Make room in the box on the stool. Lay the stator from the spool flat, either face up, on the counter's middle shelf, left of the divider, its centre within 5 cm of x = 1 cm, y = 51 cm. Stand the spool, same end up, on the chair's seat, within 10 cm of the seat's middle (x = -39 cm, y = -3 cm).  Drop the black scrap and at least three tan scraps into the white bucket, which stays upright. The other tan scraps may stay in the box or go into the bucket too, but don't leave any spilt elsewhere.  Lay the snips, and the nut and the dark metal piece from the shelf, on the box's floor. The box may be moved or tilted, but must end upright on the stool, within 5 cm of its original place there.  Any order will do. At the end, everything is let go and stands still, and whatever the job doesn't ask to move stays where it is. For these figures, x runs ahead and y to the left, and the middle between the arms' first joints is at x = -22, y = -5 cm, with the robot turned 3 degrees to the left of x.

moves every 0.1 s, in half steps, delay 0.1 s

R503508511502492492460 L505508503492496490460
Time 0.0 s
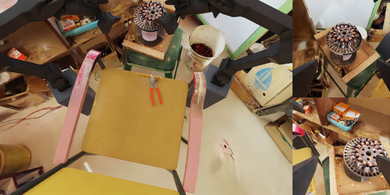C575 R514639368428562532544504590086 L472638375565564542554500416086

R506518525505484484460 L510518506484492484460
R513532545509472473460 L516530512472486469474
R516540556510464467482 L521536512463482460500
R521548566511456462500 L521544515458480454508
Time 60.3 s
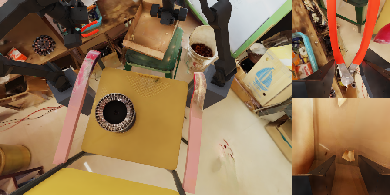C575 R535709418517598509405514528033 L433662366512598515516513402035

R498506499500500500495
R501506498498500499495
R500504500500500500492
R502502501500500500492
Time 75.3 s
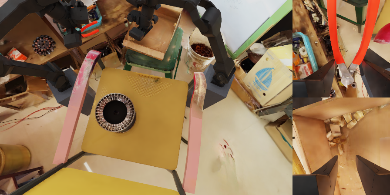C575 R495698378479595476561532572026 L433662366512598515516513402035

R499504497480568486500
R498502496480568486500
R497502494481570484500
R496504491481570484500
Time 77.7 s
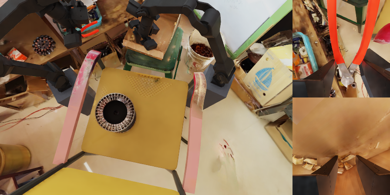C575 R488708378473594479552495414026 L433662366512598515516513402035

R504508498
R504508498
R504508498
R504504498
R504506498
R503506499
R503506499
R502506497
R503506499
R503506499
R503506499
R502504497
R504506498
R504502498
R504494498
R503496499500500500495
R500498500500502500495
R501502498498502499492
R500502500500500500492
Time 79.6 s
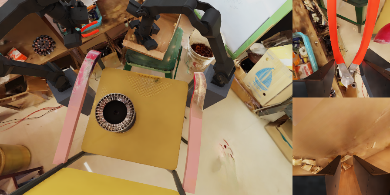C575 R488708377474594478551494414019 L433662366512598515516513402035

R502500501500500500492
R500500500500500500495
R500502500500500500495
R500500500500500500496
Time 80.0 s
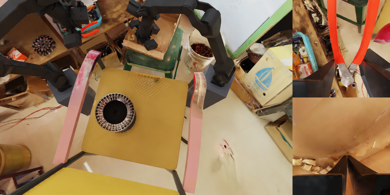C575 R488708377474594478551494414000 L433662366512598515516513402035

hold
hold
R500474500
R500446500500500500506
R499434502
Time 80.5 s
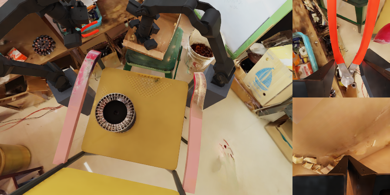C575 R488704377474594478551494414000 L433662366512598515516513402035

R499434502
R499462502
R498486499
hold
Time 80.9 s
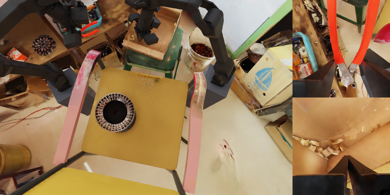C575 R488696377474594478551493414000 L433662366512598515516513402035

hold
R499496502
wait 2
R498498499503486502517
R498500499505474503517
R499500502510452506511
R501502503514438508500
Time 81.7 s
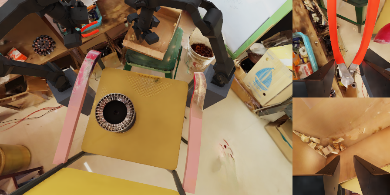C575 R488696377476594476564497423019 L433662366512598515516513402035

R501502503516416512500
R499502502520402514500
R501504503522394513500
R499502502522390513500
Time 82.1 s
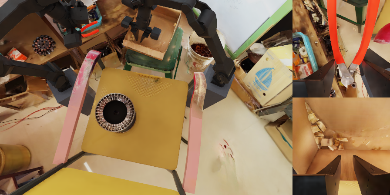C575 R489696375483595473597511479018 L433662366512598515516513402035

R500504504522390513500
R501504503522392513500
R498506503521394515500
R498504503521396515500
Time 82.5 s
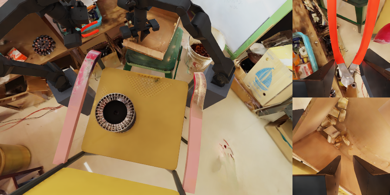C575 R491698374493597477583519553018 L433662366512598515516513402035

R500502504517414510500
R500502504515428509500
R499500502510450506500
R499502502507464504500
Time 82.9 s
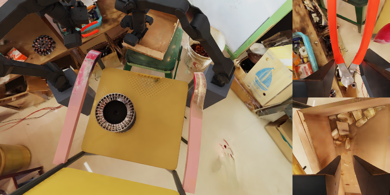C575 R493699375496598483542517589018 L433662366512598515516513402035

R499498502505482503500
R499500502502494501500
hold
hold
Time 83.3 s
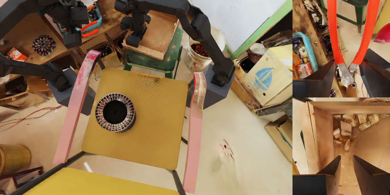C575 R493699375497599484536516592018 L433662366512598515516513402035

hold
hold
R500518500
R499540497
R499544497
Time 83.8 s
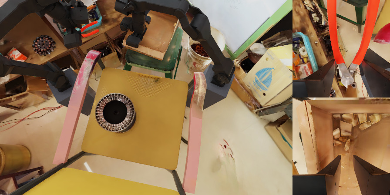C575 R493702375497599484536516592018 L433662366512598515516513402035

R500536500
R500526500
R500520500
R497512501
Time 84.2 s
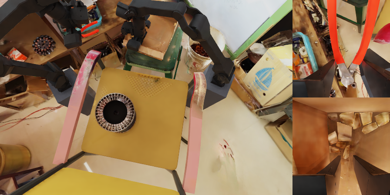C575 R493708375497599484536516592018 L433662366512598515516513402035

R496508500
R496502500502500501495
R497500501502500501495
R500500500500500500494
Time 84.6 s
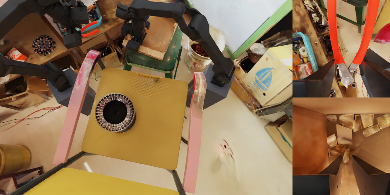C575 R492709375496599484536516592012 L433662366512598515516513402035

R501500503500500500495
R500500500500500500495
R500500500500500500495
R500500500
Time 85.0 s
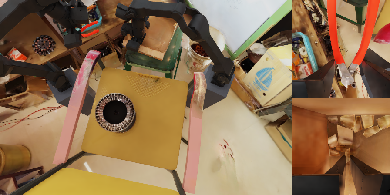C575 R492709375496599484536516592004 L433662366512598515516513402035

hold
R500476500
R503450499500500500506
R500436500499500502506
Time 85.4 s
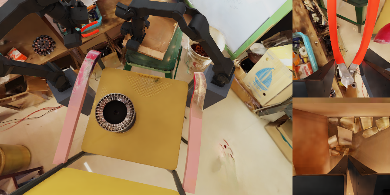C575 R492705375496599484536516592000 L433662366512598515516513402035

R500440500
R499464502
R500488500
hold
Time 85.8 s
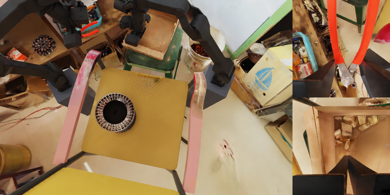C575 R492697375496599483536517592000 L433662366512598515516513402035

hold
hold
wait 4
R496518500
R492534498
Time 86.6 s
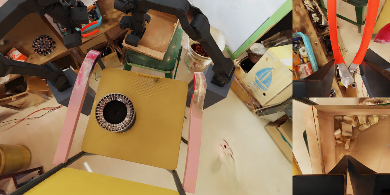C575 R492698375496599483536517592000 L433662366512598515516513402035

R492546498
R492544498
R497534498
R498526499
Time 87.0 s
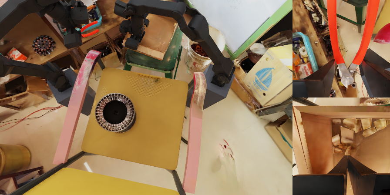C575 R491706375496599483536517592000 L433662366512598515516513402035

R498516499
R500512500
R500510500
R501510498
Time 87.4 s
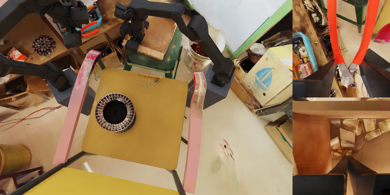C575 R491709375496599483536517592000 L433662366512598515516513402035

R500506500
R501506498
R500506500
R503506499
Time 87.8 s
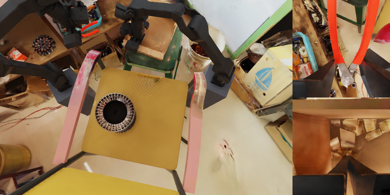C575 R491709375496599484536517592000 L433662366512598515516513402035

hold
R501504498
hold
R505502508
R510502515
R511502521
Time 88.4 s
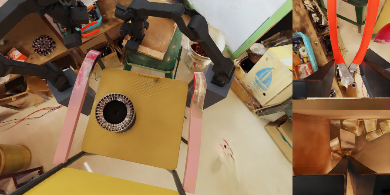C575 R491709375495598483536518591000 L433662366512598515516513402035

R513502522
R509498519
R509498519
R506498513
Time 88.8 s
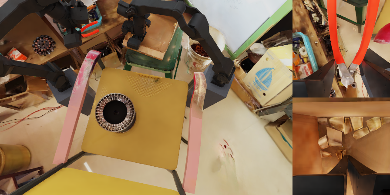C575 R493709379495598483536518591000 L433662366512598515516513402035

R503498506
R502480501505500499522
R502460501509500496522
R502452504515500495514
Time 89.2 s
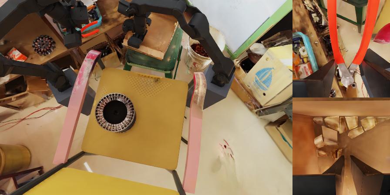C575 R494708380497599485536515592016 L433662366512598515516513402035

R501452503516500496500
R501474505512500495500
R500490504
hold
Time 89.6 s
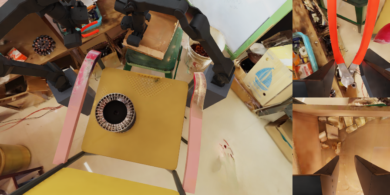C575 R494701381501600493536506593022 L433662366512598515516513402035

hold
hold
R498496499
R499500497501490503510
R497500498501478505510
